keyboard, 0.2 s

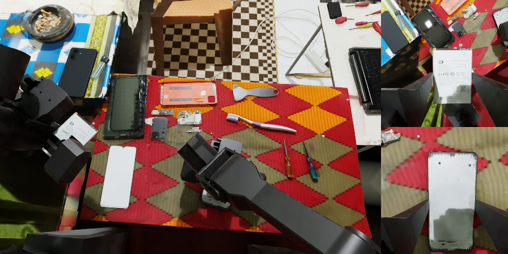R 79 661 111, 8 97 24, 97 -2 -26, 70. L -233 459 146, 16 96 22, 77 1 -63, 60. Camera 677, 0 94 34, 100 0 0

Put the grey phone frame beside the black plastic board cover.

R> a9 r17 w1 e3 x10 L> x10
